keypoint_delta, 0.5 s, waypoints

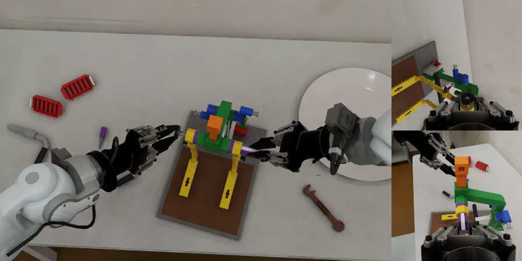R 111 854 348, -68 71 20, 29 1 96, 18. L -45 858 389, 69 44 58, 13 -86 49, 27. Camera 1092, 0 91 42, 100 0 0

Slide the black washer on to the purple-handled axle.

R500500500505500517495500483 L508500497498523486505476512
